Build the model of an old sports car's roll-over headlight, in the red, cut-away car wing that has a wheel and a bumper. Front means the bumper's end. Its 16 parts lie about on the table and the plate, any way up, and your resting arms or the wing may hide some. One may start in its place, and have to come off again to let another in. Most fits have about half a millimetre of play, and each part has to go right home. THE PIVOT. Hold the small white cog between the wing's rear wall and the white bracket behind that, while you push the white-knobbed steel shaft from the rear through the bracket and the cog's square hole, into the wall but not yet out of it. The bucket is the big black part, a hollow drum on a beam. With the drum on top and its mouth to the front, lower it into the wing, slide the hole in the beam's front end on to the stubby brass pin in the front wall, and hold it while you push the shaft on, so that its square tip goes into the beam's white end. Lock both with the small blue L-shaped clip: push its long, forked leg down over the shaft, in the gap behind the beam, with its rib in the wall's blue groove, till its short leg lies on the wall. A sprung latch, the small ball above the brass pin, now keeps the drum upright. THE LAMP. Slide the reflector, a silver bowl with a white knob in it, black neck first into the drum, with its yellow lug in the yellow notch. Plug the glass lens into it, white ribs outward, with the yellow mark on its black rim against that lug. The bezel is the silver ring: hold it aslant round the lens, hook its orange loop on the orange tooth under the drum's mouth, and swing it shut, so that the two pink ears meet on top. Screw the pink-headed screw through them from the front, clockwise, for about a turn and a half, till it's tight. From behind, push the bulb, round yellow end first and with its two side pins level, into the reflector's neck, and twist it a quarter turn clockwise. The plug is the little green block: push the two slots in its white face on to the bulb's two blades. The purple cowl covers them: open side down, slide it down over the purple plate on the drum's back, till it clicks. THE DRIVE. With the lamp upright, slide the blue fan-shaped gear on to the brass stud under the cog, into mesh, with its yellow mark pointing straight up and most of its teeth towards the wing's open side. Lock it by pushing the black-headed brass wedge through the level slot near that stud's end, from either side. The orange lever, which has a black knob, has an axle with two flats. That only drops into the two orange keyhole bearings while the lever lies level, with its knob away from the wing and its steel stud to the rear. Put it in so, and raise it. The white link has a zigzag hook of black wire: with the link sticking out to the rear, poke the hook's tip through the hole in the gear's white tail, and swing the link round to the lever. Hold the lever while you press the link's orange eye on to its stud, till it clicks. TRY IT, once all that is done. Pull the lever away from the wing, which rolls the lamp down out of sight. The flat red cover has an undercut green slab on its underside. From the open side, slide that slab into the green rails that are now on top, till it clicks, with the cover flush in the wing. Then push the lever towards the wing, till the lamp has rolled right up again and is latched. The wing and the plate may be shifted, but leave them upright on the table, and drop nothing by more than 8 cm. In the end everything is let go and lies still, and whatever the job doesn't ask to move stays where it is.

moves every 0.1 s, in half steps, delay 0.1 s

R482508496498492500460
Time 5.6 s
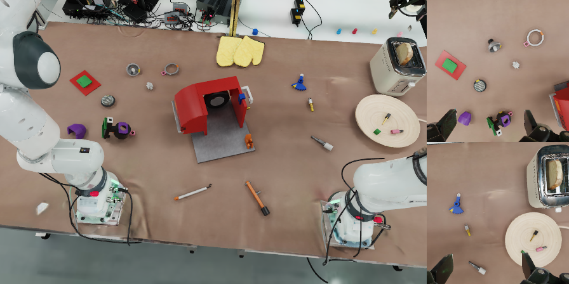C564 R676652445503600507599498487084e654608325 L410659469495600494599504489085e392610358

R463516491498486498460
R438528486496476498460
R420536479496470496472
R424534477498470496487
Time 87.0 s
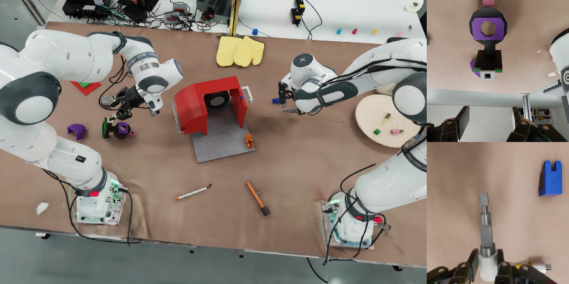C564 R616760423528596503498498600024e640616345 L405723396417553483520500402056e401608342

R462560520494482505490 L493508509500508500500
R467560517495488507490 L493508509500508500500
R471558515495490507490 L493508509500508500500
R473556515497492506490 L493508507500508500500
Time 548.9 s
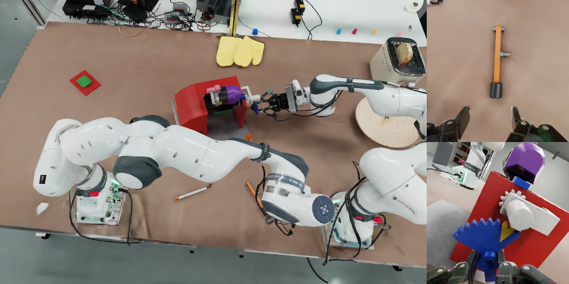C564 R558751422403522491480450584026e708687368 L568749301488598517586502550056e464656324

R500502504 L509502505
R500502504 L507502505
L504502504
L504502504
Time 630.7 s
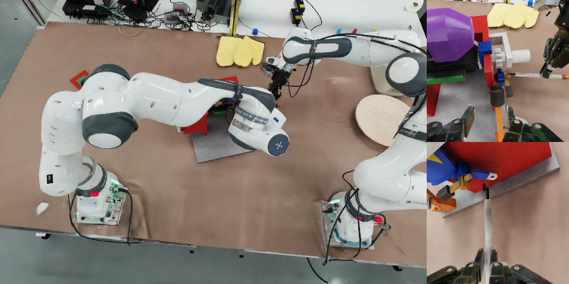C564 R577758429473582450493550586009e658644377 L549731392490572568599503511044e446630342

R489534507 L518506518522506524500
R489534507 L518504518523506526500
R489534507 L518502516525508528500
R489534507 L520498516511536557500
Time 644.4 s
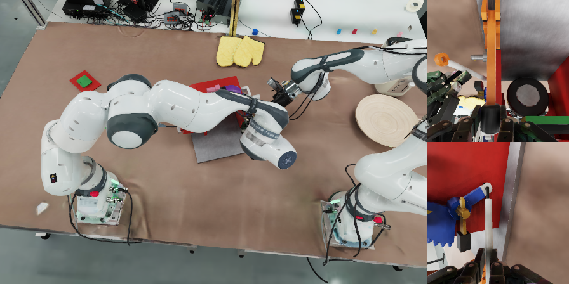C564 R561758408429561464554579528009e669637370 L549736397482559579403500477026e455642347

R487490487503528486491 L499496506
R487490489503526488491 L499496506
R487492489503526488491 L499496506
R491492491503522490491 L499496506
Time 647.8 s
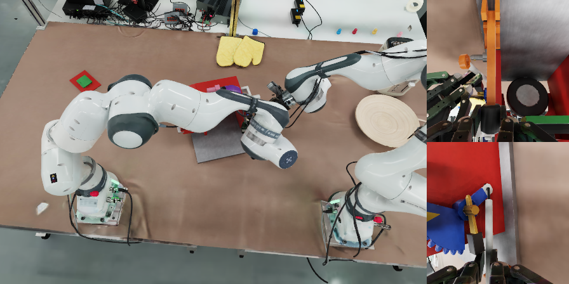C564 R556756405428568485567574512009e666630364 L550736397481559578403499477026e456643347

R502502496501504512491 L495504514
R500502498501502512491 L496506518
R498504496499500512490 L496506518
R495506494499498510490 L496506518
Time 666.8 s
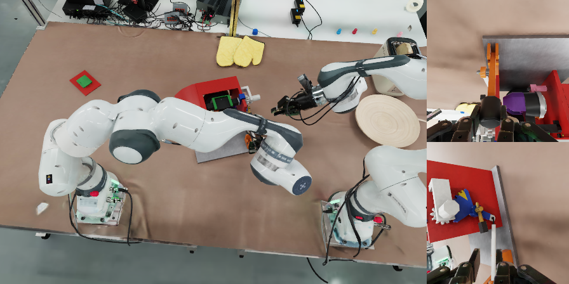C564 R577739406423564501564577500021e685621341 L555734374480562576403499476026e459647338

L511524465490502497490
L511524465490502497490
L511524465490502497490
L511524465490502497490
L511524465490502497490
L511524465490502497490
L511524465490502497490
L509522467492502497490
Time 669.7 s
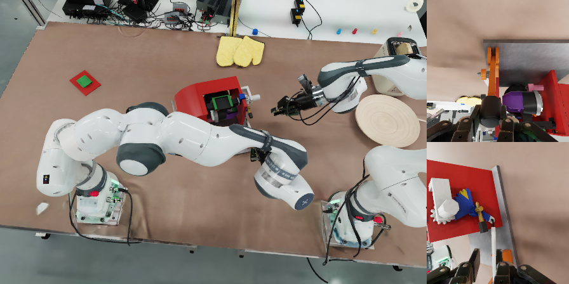C564 R577739406423564501564577500021e685621341 L556736369478554581403499475026e463653333

L502502496502502500490
L500500500
L498498502500502500490
L499496508
L497492512
L497494512
L495492513
L495492514
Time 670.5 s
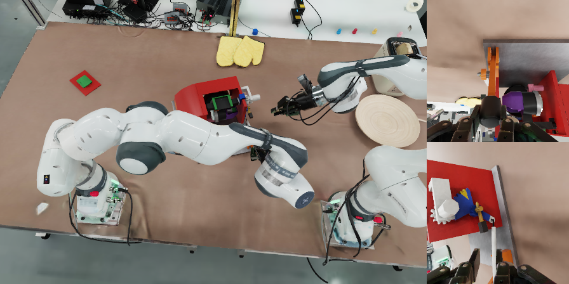C564 R577739406423564501564577500021e685621341 L556736369478555581403499474026e463653333

L495492513
L495492513
L495494511
L495494511
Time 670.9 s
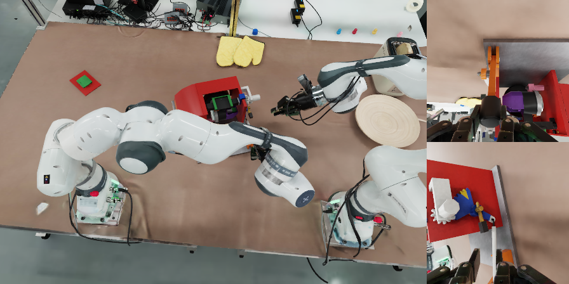C564 R577739406423564501564577500021e685621341 L556736370478555580403499474026e463653333

L495494509
L495494509
L495494507
L495496507
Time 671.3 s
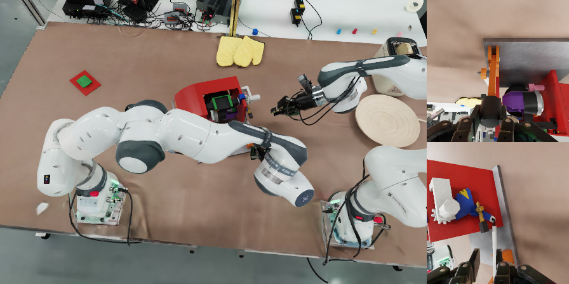C564 R577739406423563501563577500021e685621341 L556735370479556580403499475026e463652334

L497496506
L496496504
L498496504
L498498504
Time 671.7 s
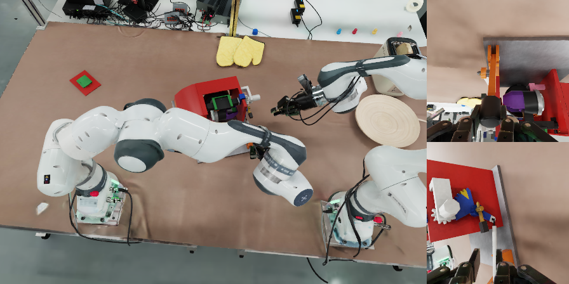C564 R577739406423563501563577500021e685621341 L556735370479556580403499476026e462651334

L498498504
L498498504
L498498504
L498498502
L498498502
L498498502
L498498502
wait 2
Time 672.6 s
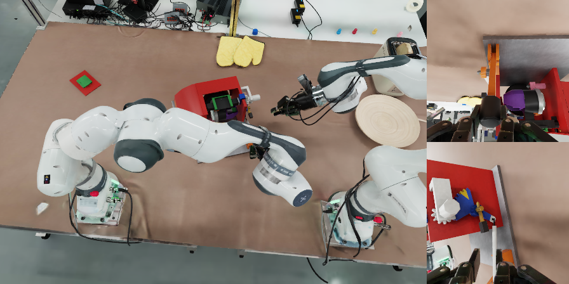C564 R577739406423563501563577500021e685621341 L556735371480555581403499476026e462651334

hold
L498498500500498500526
L500500500500498498526
L500500500500498498526
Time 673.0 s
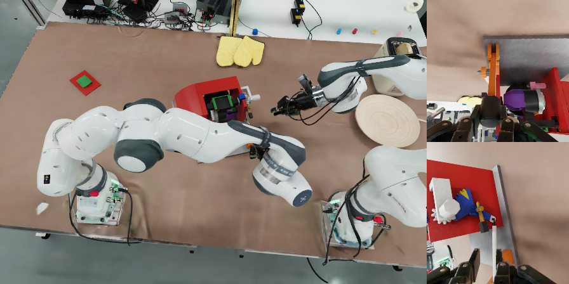C564 R577739406423563501563577500021e685621341 L555734371479554582403499476030e462651334

L506512495496500496518
L514530483492502497506
L518540474490504499500
L520534458488504499500
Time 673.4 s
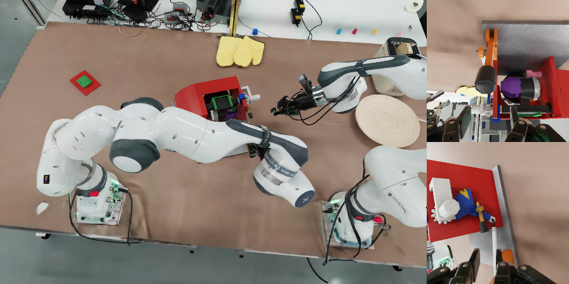C564 R577739406423563501563577500021e685621341 L554726370478551583403500474052e461648332

L525522443488504499500
L517508448482492498533
L508500457474480498533
L484506481466466497531
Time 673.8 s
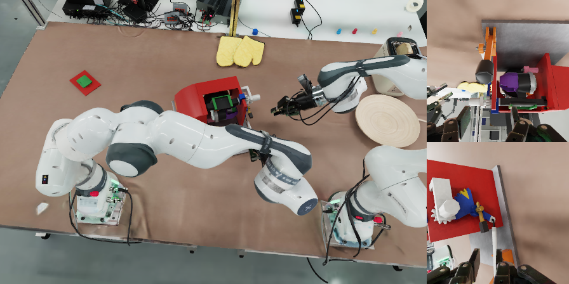C564 R577739406423563501563577500021e685621341 L553719364476549584404502472066e460648330

L466514503459458496519
L475536510462468498507
R501494510498496498512 L466546519463470495500
R502486520495494494512 L456552520465472493500
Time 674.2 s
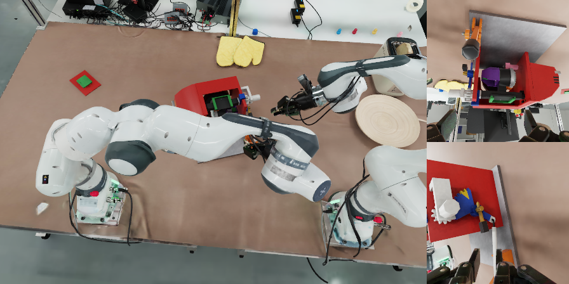C564 R577739406423563501563577500021e685621341 L547712365464556575410500457085e459647331

R502480526495492492512 L442552521467470491500
R506476538491488485500 L430550525469470489500
R510476543488486475500 L422548525471472487500
R513476549487484469500 L420546526473472486500
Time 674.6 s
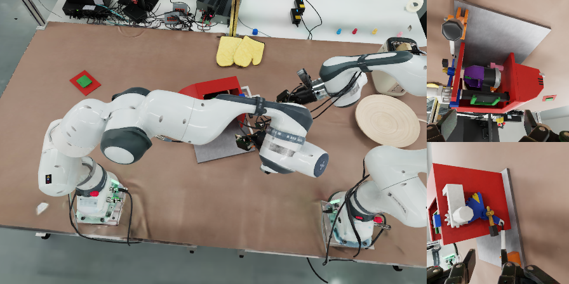C564 R575733411421561496561579502033e682620341 L535710372453562562419496442085e455640338

R512486539491488467500 L443552515474480484500
R510486539493488463500 L445554513476482484500
R507484537492488459500 L445558513476482482500
R508478541492486455500 L437560516476480482500
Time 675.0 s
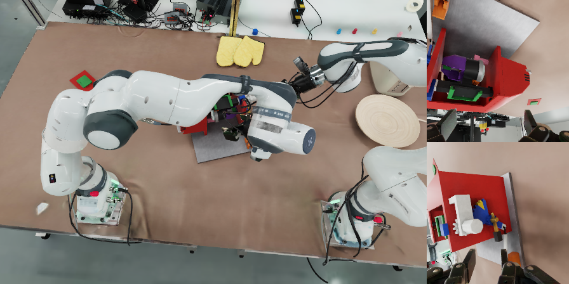C564 R575729417426567489567574504033e673616341 L524708377448565555424495435085e447632342

R509480537494490460500 L453560510478484482500
R505474536496492460500 L451558513478484482500
R505472534496492460500 L449556513478482480500
R505468534496492458500 L443556515478480478500
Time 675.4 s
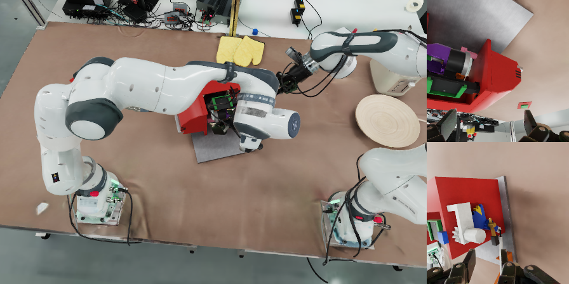C564 R574726423438576483577564508033e664615343 L513709382445568549430495429085e439625345

R507470530497494464500 L459554510480484480500
R503466528501496464500 L455552514482484480500
R500466524500496462500 L453552514482482478500
R498464526502496460500 L447552517482480476500
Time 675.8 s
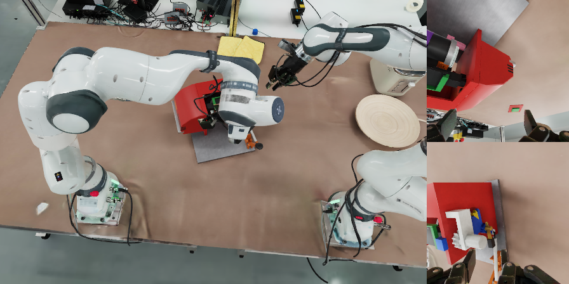C564 R573723427451585480585552512033e659616345 L501709387444571542436494424085e430619346

R498468520501498466500 L463552513482484478500
R494466521503498468500 L461548516484484477500
R494468521503498468500 L461548516484484475500
R490466523505498463500 L455548518484482475500
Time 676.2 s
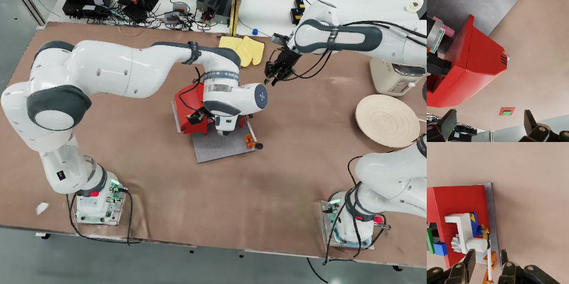C564 R571719430465592480591538516033e655616347 L489710392442574536442494419085e421614345

R488472519503500470500 L469546515484486475500
R482472518505500471500 L467544517484486475500
R482474518505500471500 L466544519484486475500
R482472520507500467500 L458544524484486475500
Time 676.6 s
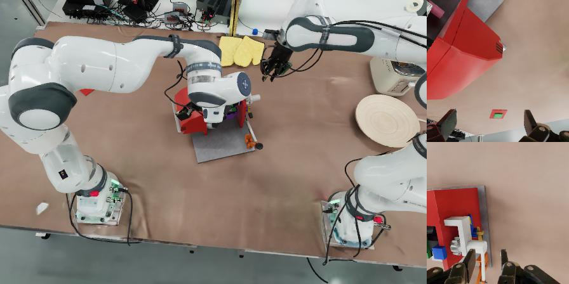C564 R569715432481597483595522521033e650618350 L477712396442576529449495414085e413611343

R484474518506502473500 L474542521484488475500
R479472516510504473500 L472542523486488475500
R482470518511504471500 L470540523486488475500
R480468518513504467500 L464540527487486473500
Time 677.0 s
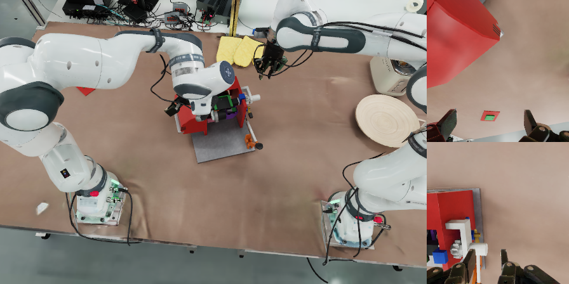C564 R566713433492599486597511524033e647620353 L466713401442578524455494411085e406609342

R481470514512504473500 L478538522488490475500
R477470512514504475500 L476538526489488473500
R479470514516504472500 L475536528489488473500
R477468514519504470500 L467538533489486473500
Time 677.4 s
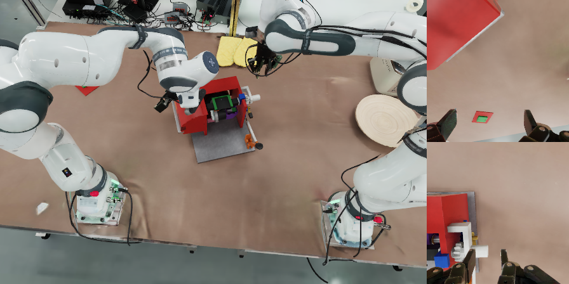C564 R562710434507600493596495526033e641622355 L454715405443580518462493408085e400608339

R479470512518504474500 L481534530491488473500
R475470510520506476500 L477534532491488473500
R475470510522506476500 L475534534493488472500
R475466510524506474500 L467534539493486472500
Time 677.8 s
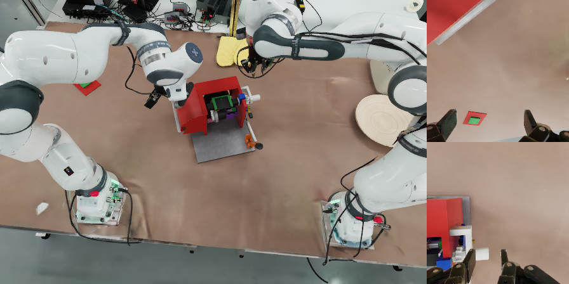C564 R558708434519598501595482527033e635624356 L443716410445583512468493406085e395607337

R479468508520506478500 L481532534495488472500
R474468506522504478500 L479530538495488472500
R472468507526504479500 L476530540497488472500
R470466507528504477500 L468530547497486472500
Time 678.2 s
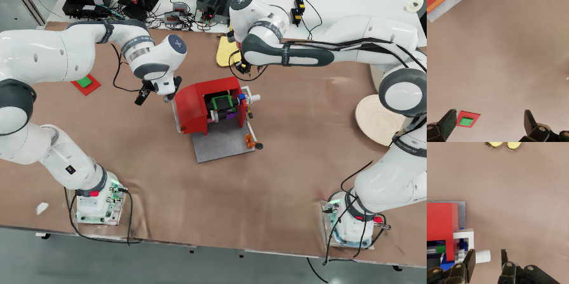C564 R553707434529595510591469527033e630626356 L432718414447585507475492404085e391607335

R474468504524506482500 L480528542500488474500
R472466503527506483500 L476528546500488474500
R472464505531506483500 L473528551502488476500
R470462505535504483500 L465528557504488476500
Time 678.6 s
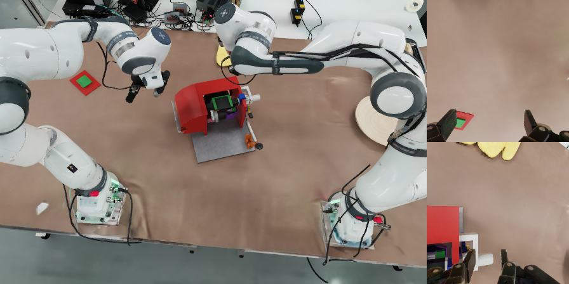C564 R548705433536591521588459525033e624627355 L422720418451587502482491402085e388607334

R474466502529504485500 L475524555504490478500
R472466499531504487500 L469524559506490477500
R470464501533504487500 L464522564506488477500
R468462501537504487500 L454524571508486477500
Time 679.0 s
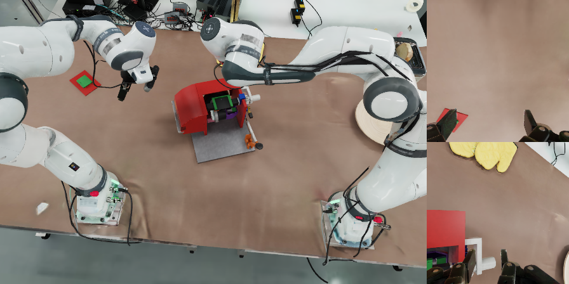C564 R544704431542585531584451522033e619628354 L414723421454589497488490401085e386607334

R472464501531506489500 L466520565508490479500
R470464497531504491500 L462520568510490481500
R468464499533504493500 L458522570510488481500
R464462499538502494500 L449524575510486483500
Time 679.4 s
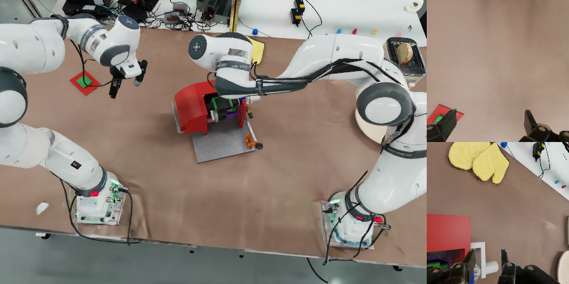C564 R539702430546578543581443517033e615630352 L404725425459591493495490401085e385607335

R472464499534504495500 L458522572510490483500
R469464495536502497500 L453524577511488485500
R469462495538502496500 L451528581511488485500
R465460493540500498500 L442532588511486485500
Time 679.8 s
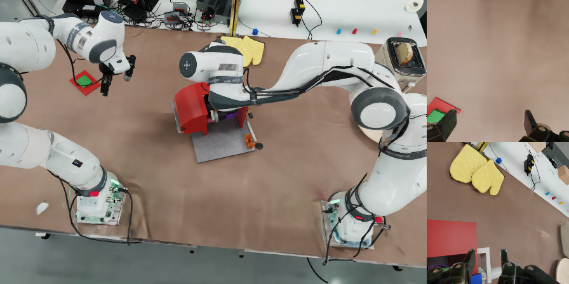C564 R532701428547569555578439511033e610631350 L393726429464593491502491400085e383607335

R473464494534502499500 L453532583511488487500
R473464490536500501500 L448534589511486487500
R471464493538500502500 L444534594511484489500
R467462491542498502500 L437534600511482487500
